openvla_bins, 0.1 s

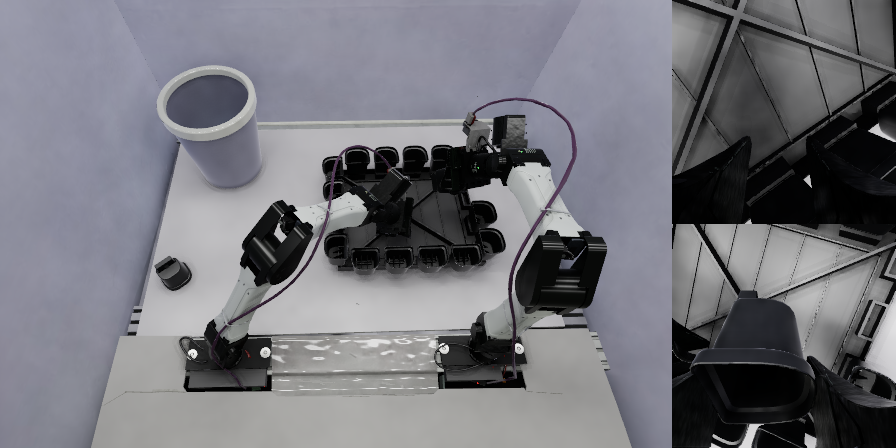R 300 -110 948, -38 -11 92, 92 -18 36, 59. L 183 23 1021, 53 15 83, 84 6 -54, 42. Camera 960, -1 -49 -87

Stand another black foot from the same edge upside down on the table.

111 134 121 141 112 121 53 113 125 115 121 143 111 244
